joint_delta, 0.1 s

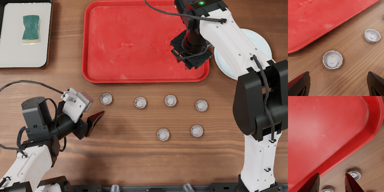R joints 20 124 102 -71 -8 67, 374 -92 87, -8 11 -99, -74 -67 -1, 29. L joints 11 71 11 10 45 35, 252 176 61, 59 -61 -53, -68 -73 8, 64. Camera 17 29 913, 30 0 -95, -2 -100 0

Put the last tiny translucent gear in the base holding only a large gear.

R454458465500543440501 L546444532416560563501
